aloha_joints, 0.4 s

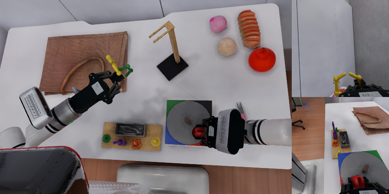R joints -1 77 -109 -87 -80 -67 86, 213 -208 106, 6 67 -74, 100 -9 0, 31. L joints -5 -89 141 104 -24 21 -5, 327 -5 311, 58 -81 0, -81 -58 -1, 7. Camera 134 -204 831, 25 23 -94, 5 -97 -22
[-0.090, -1.550, 2.464, 1.823, -0.413, 0.358, -0.079, 0.14, -0.013, 1.351, -1.898, -1.511, -1.388, -1.171, 1.505, 0.57]

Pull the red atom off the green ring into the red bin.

[0.070, -1.744, 2.398, 1.906, -0.385, 0.176, 0.061, 0.00, -0.013, 1.361, -1.902, -1.503, -1.393, -1.167, 1.499, 0.84]
